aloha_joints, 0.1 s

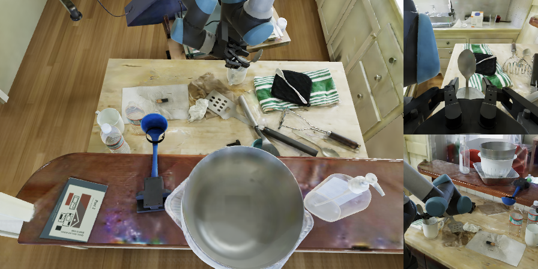R joints -242 -99 141 -74 -65 -165, 252 35 133, 0 88 -48, 100 0 0, 47. Camera 989 -115 935, -45 -1 -89, -2 100 0
[-4.215, -1.731, 2.457, -1.285, -1.137, -2.882, 0.55]

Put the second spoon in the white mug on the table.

[-4.232, -1.729, 2.424, -1.252, -1.152, -2.891, 0.57]
